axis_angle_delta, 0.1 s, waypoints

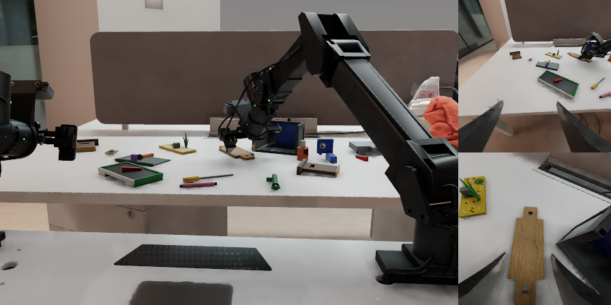R 599 -34 19, 62 35 -70, 50 -87 1, 73. L 239 304 104, 96 -2 -29, -3 -100 -2, 87. Camera -474 -85 264, 97 8 -23, 8 -100 0

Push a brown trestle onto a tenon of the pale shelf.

right position: 0.2 0.2 -0.4; rotation: 0.35 -0.07 0.93 0.8; gripper: 7.4
